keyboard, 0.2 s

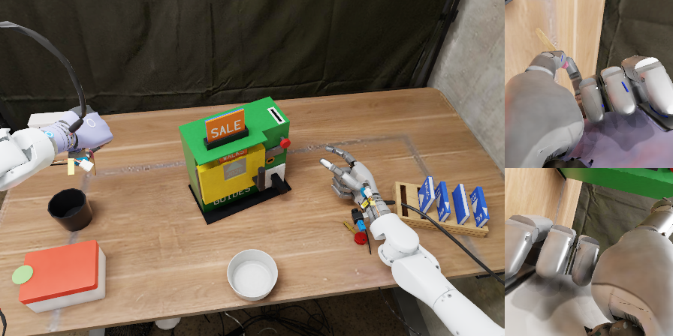R 188 760 651, -93 -7 37, -28 -52 -81, 95, tips -76 -106 229, -77 -221 229, -30 -142 132, -9 -145 129, 10 -152 121. L -373 654 580, -50 80 32, 39 -11 91, 0, tips -47 168 208, -49 177 211, -24 157 120, -4 160 116, 15 166 107. Camera 876, 0 77 64, 100 0 0

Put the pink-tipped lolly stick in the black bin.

L> a19 f5 s9 q2 l1
